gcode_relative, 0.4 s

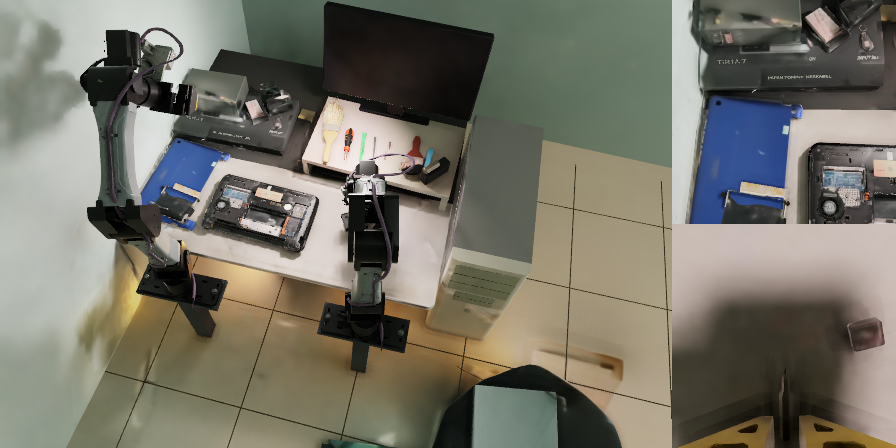R 238 -176 13, 5 4 -100, 51 -86 -1, 9. L 276 275 375, 62 -2 -78, 0 -100 2, 94. Camera -473 -274 1284, 49 12 -86, 23 -97 0

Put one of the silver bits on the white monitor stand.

T1 G91 G1 X0.5 Y0.0 Z14.6 A0.0 B-0.2 C0.0 S0.0
